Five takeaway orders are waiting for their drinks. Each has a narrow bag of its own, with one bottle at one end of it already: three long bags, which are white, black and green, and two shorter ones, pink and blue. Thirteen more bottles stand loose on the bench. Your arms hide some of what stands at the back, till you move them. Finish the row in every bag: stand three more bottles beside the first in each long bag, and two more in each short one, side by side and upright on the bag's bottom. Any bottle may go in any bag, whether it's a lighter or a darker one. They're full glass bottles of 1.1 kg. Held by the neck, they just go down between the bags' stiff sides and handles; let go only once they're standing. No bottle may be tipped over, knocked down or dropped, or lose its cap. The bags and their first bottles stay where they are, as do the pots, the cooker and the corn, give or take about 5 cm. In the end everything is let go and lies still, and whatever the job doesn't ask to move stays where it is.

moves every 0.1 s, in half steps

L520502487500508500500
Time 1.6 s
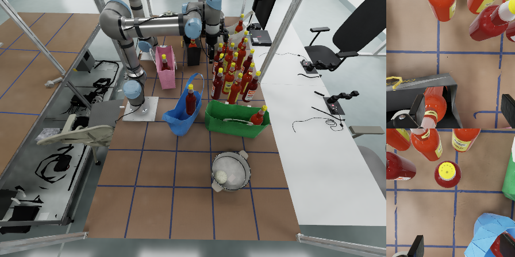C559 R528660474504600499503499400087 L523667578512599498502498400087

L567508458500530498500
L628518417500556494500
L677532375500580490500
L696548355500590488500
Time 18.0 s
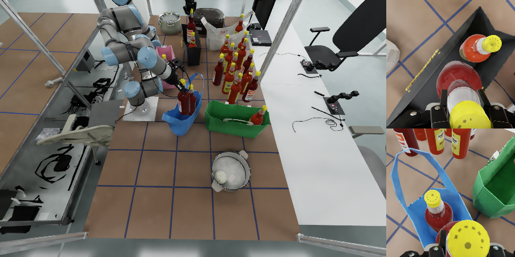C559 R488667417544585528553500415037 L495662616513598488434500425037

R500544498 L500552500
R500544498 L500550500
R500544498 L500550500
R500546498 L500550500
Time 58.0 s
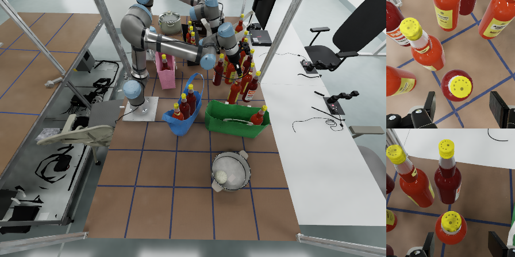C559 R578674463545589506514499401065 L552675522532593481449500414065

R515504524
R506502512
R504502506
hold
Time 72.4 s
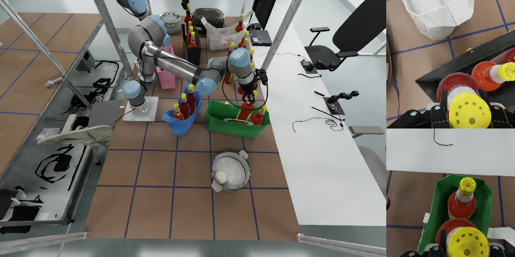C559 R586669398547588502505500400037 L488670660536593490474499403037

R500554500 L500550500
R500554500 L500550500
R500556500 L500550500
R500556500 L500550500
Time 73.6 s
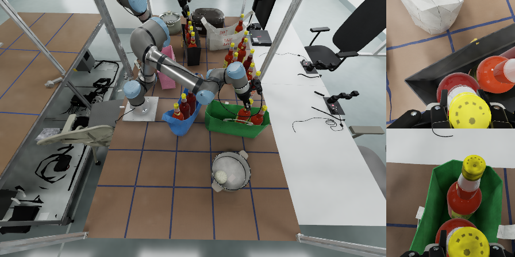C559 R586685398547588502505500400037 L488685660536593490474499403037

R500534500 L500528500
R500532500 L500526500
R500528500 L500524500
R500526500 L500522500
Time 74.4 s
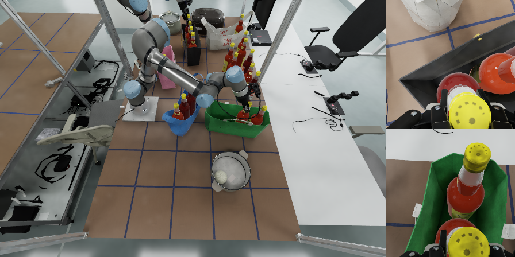C559 R586690398547588502505500400037 L488691660536593490474499403037

R500518502 L500512500
R500516502 L500512500
R500516502 L500510500
R500514500 L500510502
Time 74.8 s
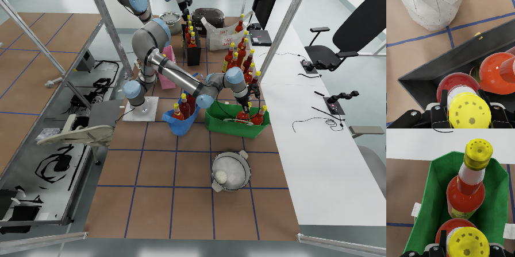C559 R586692398547588502505500400037 L488692660536593490474499403037

R500514500 L502510502
R500514500 L502510502
R500514502 L500508500
R500512502 L500506500
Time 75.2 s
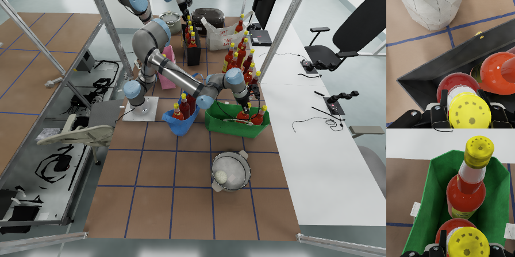C559 R587693398547588502505500400037 L488693660536593490474499403037

R500512502 L500506500
R500512502 L500506500
R500510502 L500506500
R500510502 L500506500
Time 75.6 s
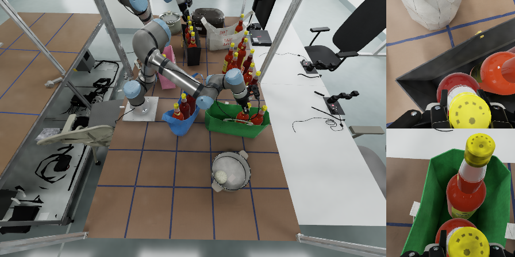C559 R587694398547588502505500400037 L488694660536593490474499403037

R500510502 L500506502
R500510500 L500506502
R500510500 L500506502
R500508500 L500504502
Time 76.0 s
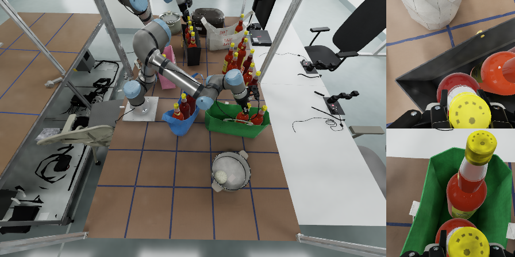C559 R587695398547588502505500400037 L488694660536593490474499403037

R500506500 L500504500
R498504500 L498504500
R498504500 L498504500
R498504500 L498504500
R498504500 L498504500
R498504500 L498504500
R498504500 L498504500
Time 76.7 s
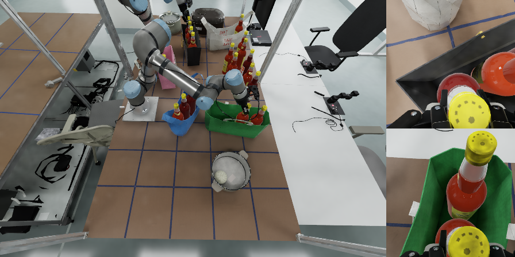C559 R587695398547588502506500400037 L488694660537592490474500403037

R498504502500502502529 L498504500500500500529
R498504500500502502529 L498502500500500502529
R498502500500502502529 L498502500500500502529
R498500500500500502529 L496500500500500502529
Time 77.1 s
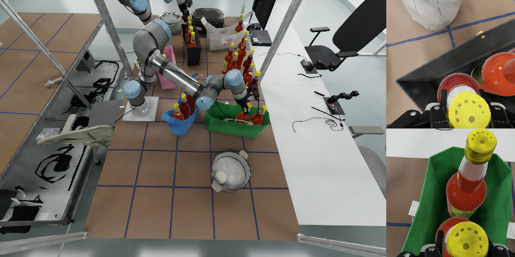C559 R586695398546589502505500400051 L488694660537593490474500403046

R506484502500500500522 L502486498500500502528
R512470502500500500508 L510474496500500500512
R526444503 L522446493
R538422503 L534424491
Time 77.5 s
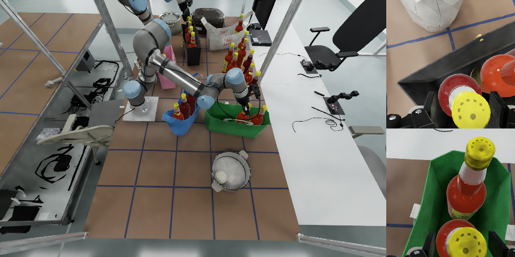C559 R588692398546589502505500400066 L489692660537593490474500403065

R545400529 L555402477
R549384553500504500500 L575388462500502498500
R546380585 L593382446498502496500
R543380609500508500500 L604382433498504494500
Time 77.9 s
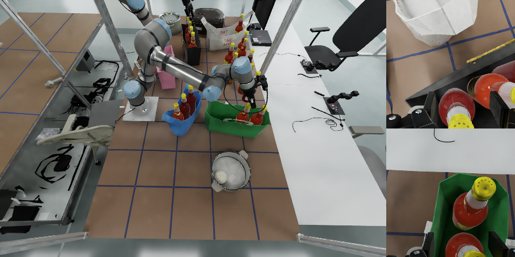C559 R593680404546589502504500400066 L497679656537592490473500404065

R535392615500508500500 L604394429498504492500
R529402613500510500500 L598406431498506492500
R522420595500508500500 L581426442498504494500
R516434578500508498500 L567442452498504494500
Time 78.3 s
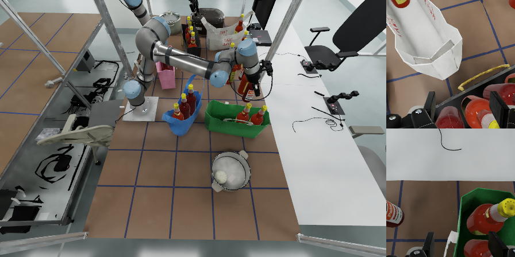C559 R597669417546589500500500400066 L509668648540591488471500404065

R509454552 L545462467
R505470532 L527476479
R502480518 L514488490
R500486510 L508494496
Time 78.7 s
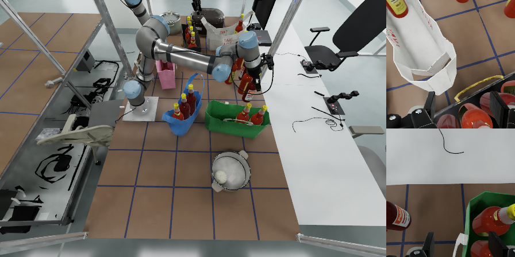C559 R598665422546589499498500400066 L513664645541590487471500404065

R500488504 L504496498
R500490502 L502498500
R500494500
hold
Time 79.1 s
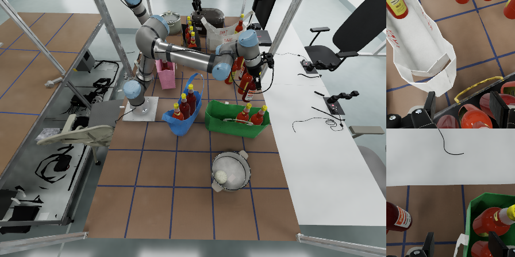C559 R598664422547588499498500400066 L514664645541590487471500404065

hold
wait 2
L508500496
L536496483500500502500
L577492462502502504500
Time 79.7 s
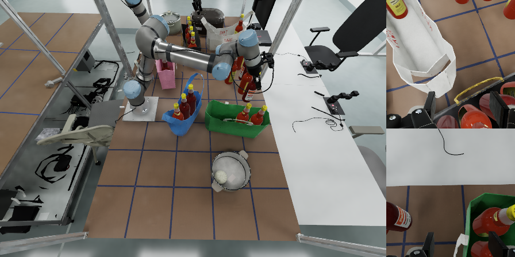C559 R598664422547588499498500400066 L515664644541590487471500404065

L628490429
L677492385
L718500332502504500500
L680502353
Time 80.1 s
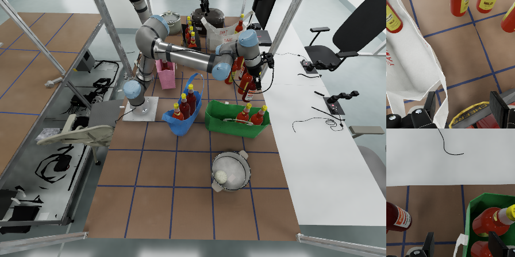C559 R598664422547588499498500400066 L533663633539591487470500405065

L695514305
L640514346
L657526294500502496500
L616522337
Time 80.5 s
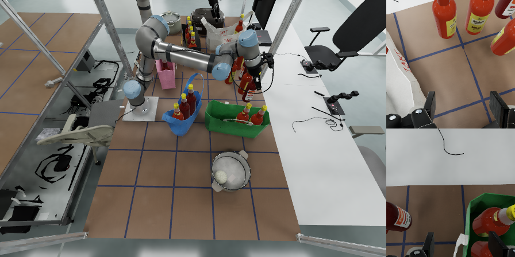C559 R598664422547588499498500400066 L553664612540591487469500405065

L630534281500502494500
L629546237498502492500
L600540277498502494500
L590546256496502492500
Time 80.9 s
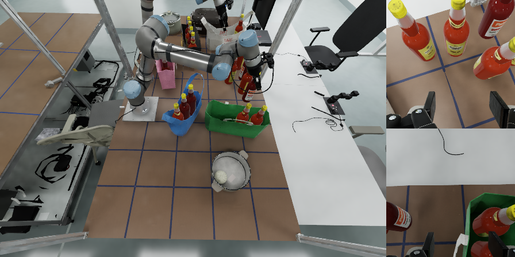C559 R598664422547588499498500400066 L568669586542590487468501405065

L570546270496500492500
L553540305496500494500
L534530357496500496500
L520518411
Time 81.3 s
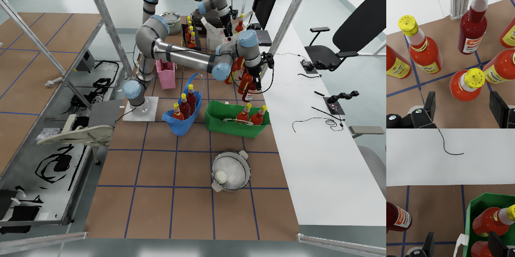C559 R598664422547588499498500400066 L575673562544589485468500405065

L509510452
L505504476
L502502490
L502502494
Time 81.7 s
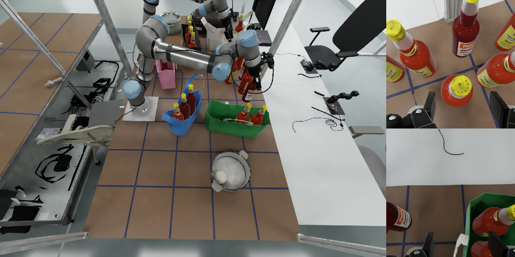C559 R598664422547588499498500400066 L576674558544588484468499405065

hold
hold
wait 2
R509504530
R529516609500500502500
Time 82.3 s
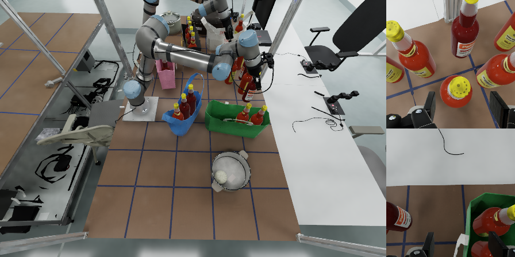C559 R598664423547588499498500400066 L576674558544588484468499405065

R550534719500502504500
R545532705
R548544789
R532534725
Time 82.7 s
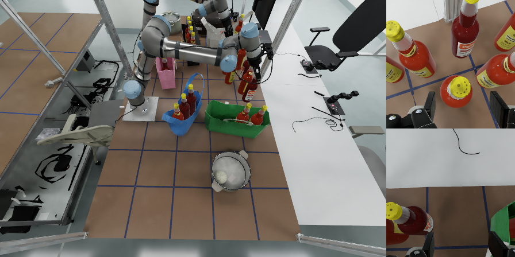C559 R604668448545589499498500400066 L576674558544588484468499405065

R523542785500504500500
R514530720
R504534750
R496530720500502496500
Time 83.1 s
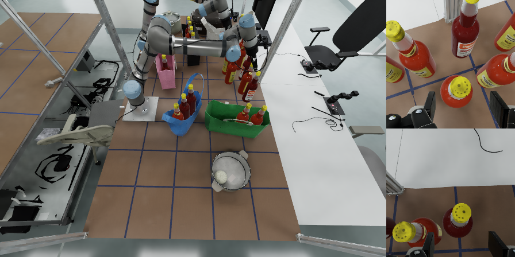C559 R606672478545589498496500400066 L576674558544588484468500405065

R494522666
R495514610
R498508560
R499504530
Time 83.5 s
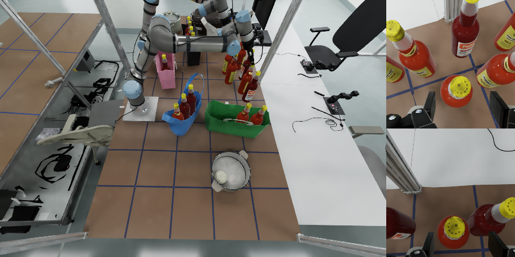C559 R606675494546589498496500400066 L576674558544588484468499405065

R500502514
R500500506
hold
hold
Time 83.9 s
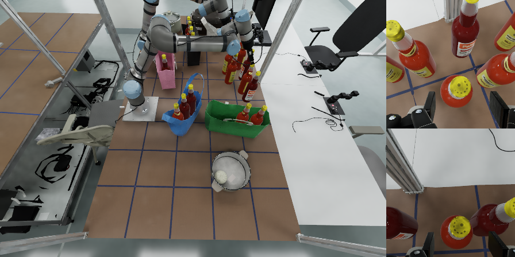C559 R606675495547588498496500400066 L576674558544588484468499405065

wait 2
R504512498 L502510500
R506524498 L506522498
R508534498 L508534498
R510544498 L510544498
R510548498 L512550496
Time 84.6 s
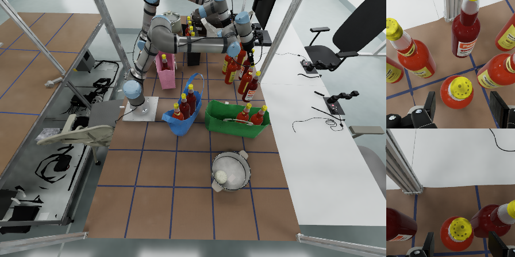C559 R607678495547588498496500400066 L577677558544588484468500405065

R510546498 L510548496
R510546498 L512548496
R508548498 L510548496
R510550498 L512550496
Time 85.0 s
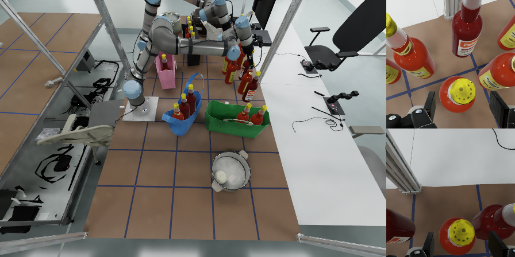C559 R608683495547588498496500400066 L578683557544588484468499405065

R510550498 L512550496
R510552500 L512552496
R510552500 L512552496
R508542500 L508544498
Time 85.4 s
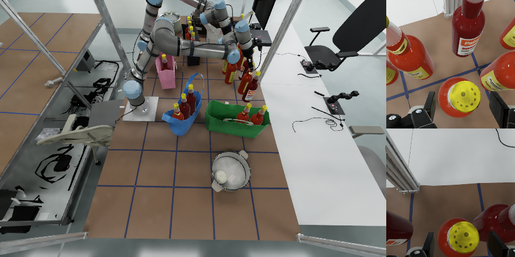C559 R609689495547588498496500400066 L579688557544588484468499405065

R508542500 L508544498
R508542498 L508544498
R506538498 L508538498
R506532498 L508534498
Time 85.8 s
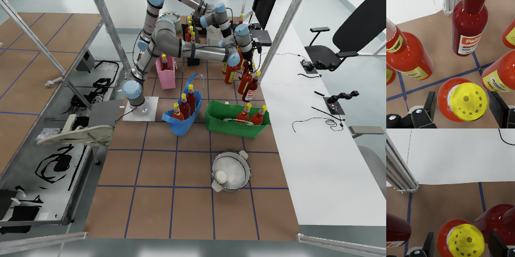C559 R610693495547588498496500400066 L580693557544588484468499405065

R504528500 L506528498
R502520500500500502460 L504520498500500500460
R500514500500500502460 L502514498500500500460
R500508500500500502460 L502508498500500500460
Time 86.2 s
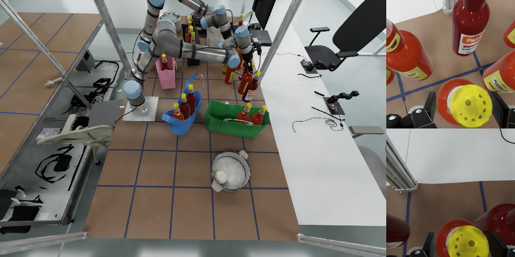C559 R611696495547588498496500400058 L581695556545588484467499405061

R500506500 L502506498
R500502500500500500460 L502504500500500500460
R500502500500500500461 L500504500500500500460
R498502500500500500462 L500504500500500500462
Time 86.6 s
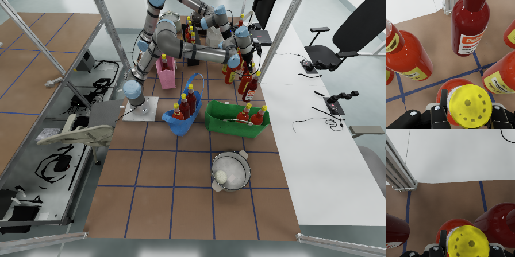C559 R611696495546589498496500400037 L581695556545588484467500405037

R498502500500500500462 L500504500500500500462
L500504500500500500462
L500504500
L498504500
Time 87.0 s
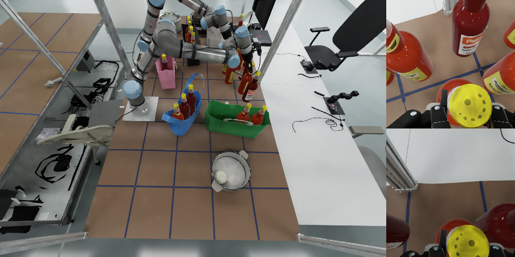C559 R611696495547588498496500400037 L581695556545588484467500405037

L498504500
L498504500
R498486498 L498494506
R496470498 L498482510
R490440496 L501462532
R486408494 L505440554500498500490
R470370489500502498490 L512412586
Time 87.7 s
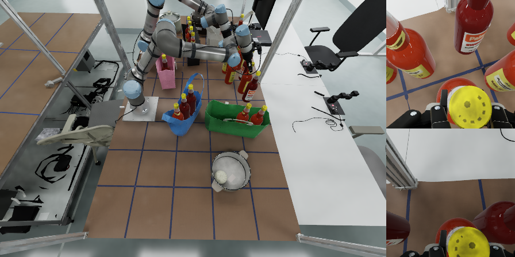C559 R610692495545589498496500400037 L581694559544589485468499405037

R456342485 L517388612500496498490
R433334480 L517378632
R443366481 L515400608
R431366478500502496490 L513400614
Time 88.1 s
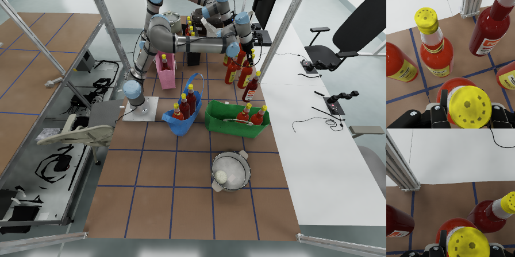C559 R604676493545589498495500400037 L582682573544589485469499405037

R417372474 L513398620500498498490
R401366469500504498490 L515390634
R417390474 L513410610
R405390468 L513406616500496498490
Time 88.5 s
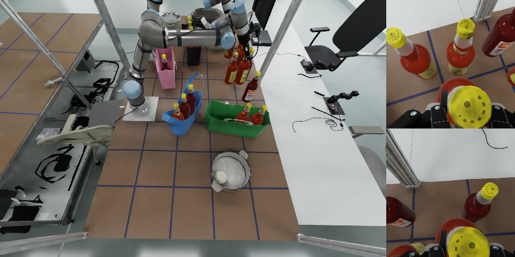C559 R594662490545589497494500400037 L584672587544589486470500405037

R393390467 L513404622
R389394465 L513404622
R387398465 L513404622
R403414471 L511418602500498496490
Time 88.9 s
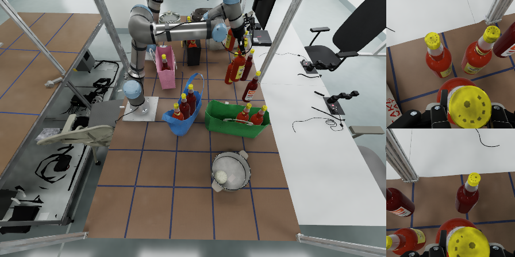C559 R581651486545589497493500400037 L586662601544589486471499404037

R419430476 L510432584
R444450483 L505450556
R464466489 L505464534
R480476495 L502474518
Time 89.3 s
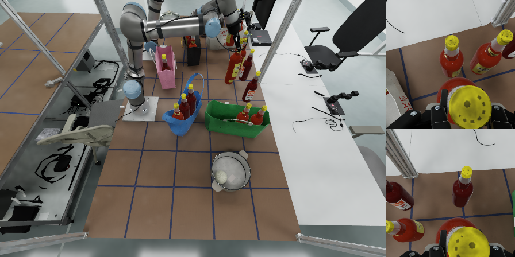C559 R574645484545589497493500400037 L586657609545588486472500404037

R490482496 L502480510
R494486498 L500484504
R496488498 L500486502
R498492500 L500488502
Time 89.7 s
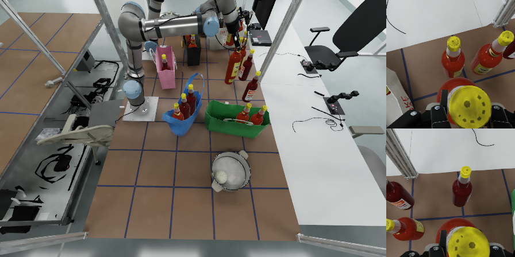C559 R573644483546589497493500400037 L587656610545588486472500404037

L500490500
L500494500
hold
hold
